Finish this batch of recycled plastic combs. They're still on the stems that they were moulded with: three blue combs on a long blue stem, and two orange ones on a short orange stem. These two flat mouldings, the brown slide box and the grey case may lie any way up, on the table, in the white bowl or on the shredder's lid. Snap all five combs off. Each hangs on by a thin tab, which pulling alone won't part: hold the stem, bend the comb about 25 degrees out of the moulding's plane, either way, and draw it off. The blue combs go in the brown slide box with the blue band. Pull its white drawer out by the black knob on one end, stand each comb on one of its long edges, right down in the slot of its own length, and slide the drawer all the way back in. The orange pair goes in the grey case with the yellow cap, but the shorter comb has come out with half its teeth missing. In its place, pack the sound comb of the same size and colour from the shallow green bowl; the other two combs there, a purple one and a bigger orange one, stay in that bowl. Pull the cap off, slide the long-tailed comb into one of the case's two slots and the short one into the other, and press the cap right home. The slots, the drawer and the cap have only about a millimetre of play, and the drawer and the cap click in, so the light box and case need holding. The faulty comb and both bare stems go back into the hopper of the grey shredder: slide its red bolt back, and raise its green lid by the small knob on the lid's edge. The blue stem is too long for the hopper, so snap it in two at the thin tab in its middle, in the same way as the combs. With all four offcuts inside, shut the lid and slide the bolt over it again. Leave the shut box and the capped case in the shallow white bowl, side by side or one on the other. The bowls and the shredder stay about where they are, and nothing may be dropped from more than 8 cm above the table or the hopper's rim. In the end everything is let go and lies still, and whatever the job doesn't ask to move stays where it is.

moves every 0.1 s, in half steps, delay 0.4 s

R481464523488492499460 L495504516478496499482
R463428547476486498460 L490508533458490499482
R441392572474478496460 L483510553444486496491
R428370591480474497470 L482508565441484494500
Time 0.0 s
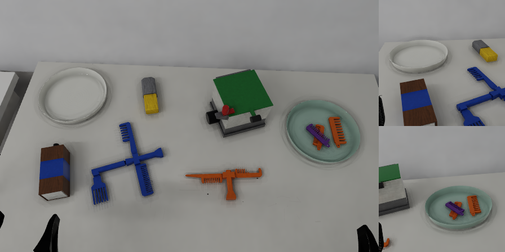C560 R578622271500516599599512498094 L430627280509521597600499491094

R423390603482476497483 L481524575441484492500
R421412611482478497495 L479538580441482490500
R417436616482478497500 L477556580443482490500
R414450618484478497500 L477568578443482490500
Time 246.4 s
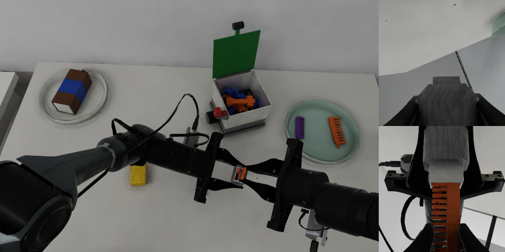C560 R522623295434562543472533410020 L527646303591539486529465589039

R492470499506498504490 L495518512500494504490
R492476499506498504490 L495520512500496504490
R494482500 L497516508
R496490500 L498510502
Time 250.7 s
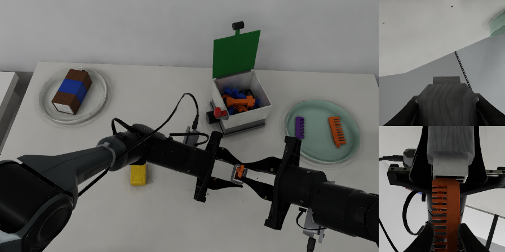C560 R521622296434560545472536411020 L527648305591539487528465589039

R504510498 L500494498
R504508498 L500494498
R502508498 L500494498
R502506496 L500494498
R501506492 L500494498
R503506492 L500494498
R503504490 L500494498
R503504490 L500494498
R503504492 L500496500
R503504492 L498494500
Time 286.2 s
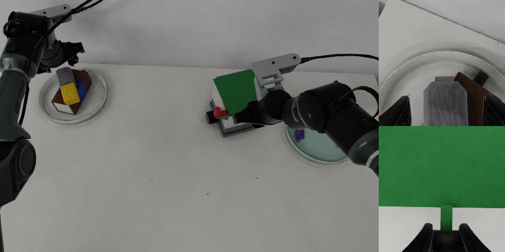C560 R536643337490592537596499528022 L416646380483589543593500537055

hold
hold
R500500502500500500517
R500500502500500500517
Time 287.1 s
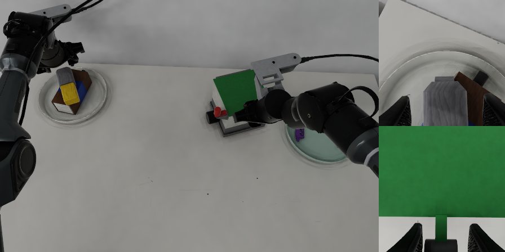C560 R537644339490591540596499527037 L416646380483589543593500537055

R502466474
R498448474
R492436476
R471442484503500510492
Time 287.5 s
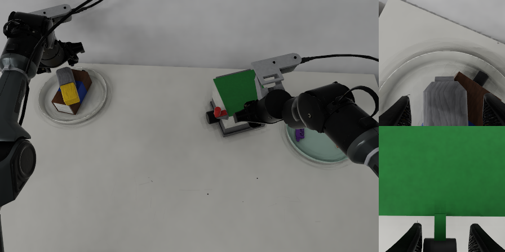C560 R537644338490592538596499527037 L416646380483589543593500537055

R451452487503500516492
R439464494503500520500
R438472496501500520500
R444476500501500520500
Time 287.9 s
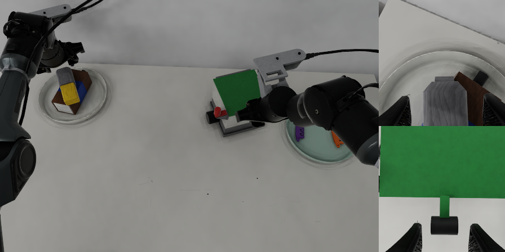C560 R537637335490592537596499528036 L416646380483589543593500537055

R462484503501500514500
R468492502501502512500
R468494504501502510500
R468492504503502512500
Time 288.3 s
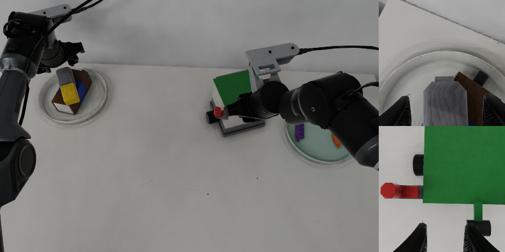C560 R528632335482590539596507528030 L416646380483589543593500537055

R470490506503500512500
R472490506503500510500
R472492506503500510500
R472490506503500510500
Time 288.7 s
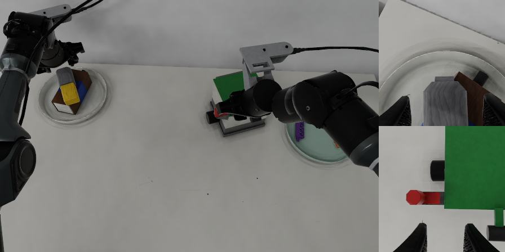C560 R524631334478590539595511528030 L416646380483589543593500537055

R474490506503500510500
R480490505503500508500
R486492505502502506500
R490492505502502506500
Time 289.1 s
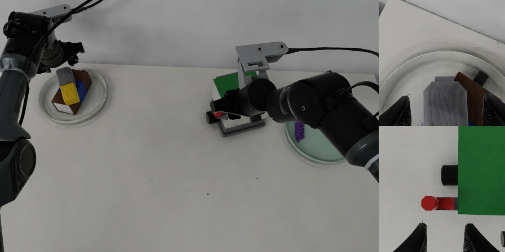C560 R521630335475589539595514528030 L416646380483589543593500537055

R490492505502502506500
R492494505
R492494505
R492494503
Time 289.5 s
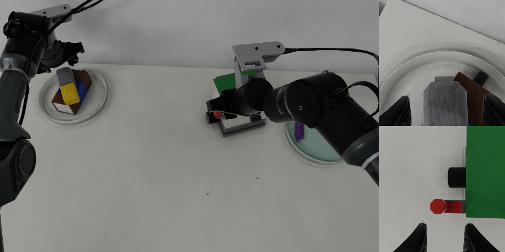C560 R519630335474588539595516528030 L416646380483589543593500537055

R494498500
hold
hold
hold
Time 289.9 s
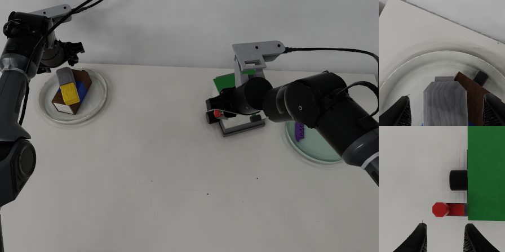C560 R519629335473587540595517527030 L416646380483589543593500537055

hold
R494518506
R489534515
R485546519
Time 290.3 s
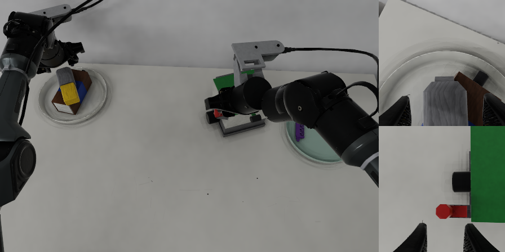C560 R518629335472587541595518527030 L416646380483589543593500537055

R485550519
R487544517
R489536515
R499524512
R511514509
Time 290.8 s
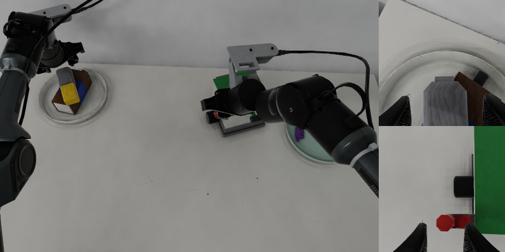C560 R516634338472587541595518527030 L416646380483589543593500537055

R519504509
R527502508
R531502508
R528504506
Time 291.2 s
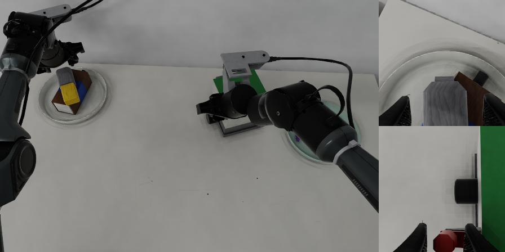C560 R514640340472587540595518527030 L416646380483589543593500537055

R528502506
R532502506
R535502508
R532502506
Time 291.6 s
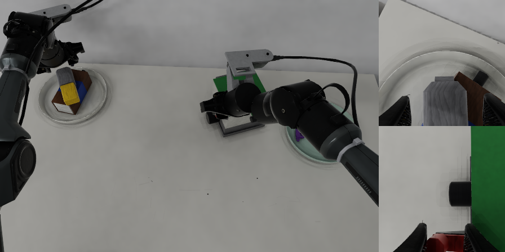C560 R516640341471587540594519527030 L416646380483589543593500537055

R526502504
R522502503
R518502501
R518502501
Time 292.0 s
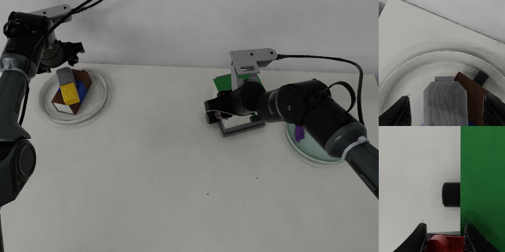C560 R519640342471587540594519528030 L416646380483589543593500537055

R518502501
R518502501
R514502499
R510500499
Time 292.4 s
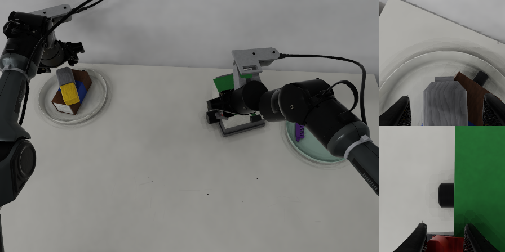C560 R519640342471587540594519528030 L416646380483589543593500537055

R510502499
R510502497
R510502499
R508500499
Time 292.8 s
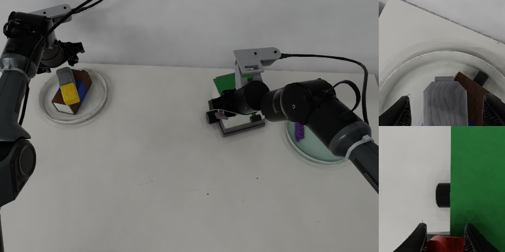C560 R520640343471587541594519528030 L416646380483589543593500537055

R506500500
R506500500
R504500500
hold
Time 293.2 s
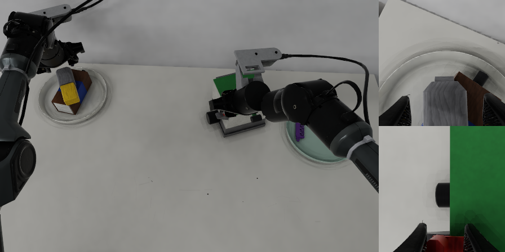C560 R521640342471587540594519528030 L416646380483589543593500537055

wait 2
R497486492
R493472482
R496452472
R500434466
R503420460
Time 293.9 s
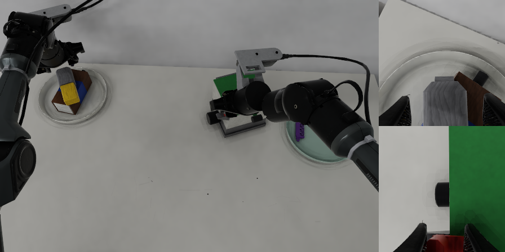C560 R521640342471587540594519528030 L416646380483589543593500537055

R501414456504496502500
R488442467502494502500
R479468481502494502500
R473488492500494504500
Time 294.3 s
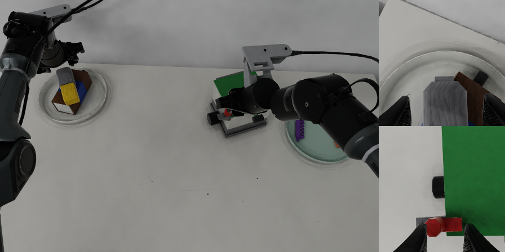C560 R525633339473588540595517526030 L416646380483589543593500537055

R472492496502494504500
R470492498502494504500
R468492496502494504500
R470492496502494504500
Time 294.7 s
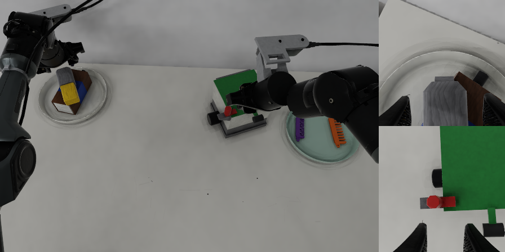C560 R528625334474588540595517526030 L416646380483589543593500537055

R476498498
R486500499
R494502502
R498502502
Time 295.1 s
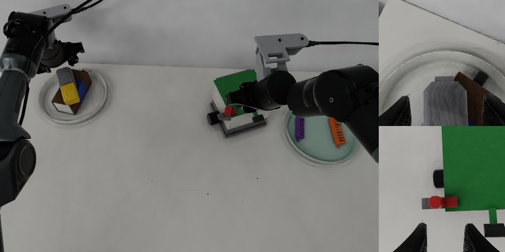C560 R526624334473587541595517526030 L416646380483589543593500537055

hold
hold
hold
hold
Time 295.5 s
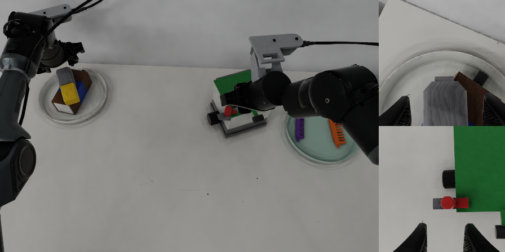C560 R524624334472587540594518528030 L416646380483589543593500537055

hold
hold
hold
hold
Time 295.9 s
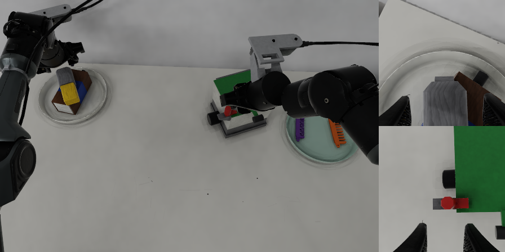C560 R524624334472587540594518528030 L416646380483589543593500537055

hold
hold
hold
hold
